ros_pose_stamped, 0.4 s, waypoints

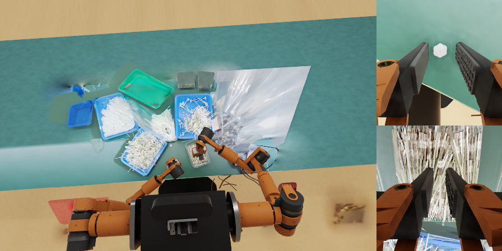R 327 -90 55, 0 0 -100, -25 97 -1, 15. L 252 72 20, 0 1 -100, 55 -84 -1, 32. Camera 76 -26 1447, 31 -1 -95, -6 -100 -1
right_pose: {position: {x: 0.3271, y: -0.0901, z: 0.0549}, orientation: {x: -0.128, y: 0.992, z: -0.003, w: 0.002}}
right_gripper: {position: 0.0145}
left_pose: {position: {x: 0.2517, y: 0.0719, z: 0.0198}, orientation: {x: -0.958, y: -0.286, z: 0.000, w: 0.003}}
left_gripper: {position: 0.0319}

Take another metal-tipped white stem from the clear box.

right_pose: {position: {x: 0.3270, y: -0.0900, z: 0.0522}, orientation: {x: -0.129, y: 0.992, z: -0.002, w: 0.004}}
right_gripper: {position: 0.0163}
left_pose: {position: {x: 0.2525, y: 0.0711, z: 0.0160}, orientation: {x: -0.958, y: -0.286, z: 0.002, w: 0.004}}
left_gripper: {position: 0.0334}
